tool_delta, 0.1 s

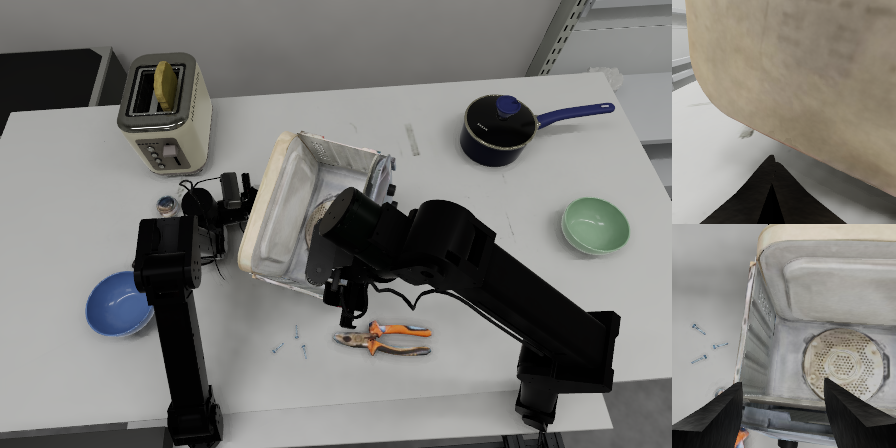R -15 578 238, -45 84 30, 20 -24 95, 50. L -133 808 487, 98 1 21, 21 13 -97, 0. Camera 857, -2 88 47, 100 2 0

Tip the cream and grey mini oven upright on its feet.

R507484529494492501499 L498502495501500498500
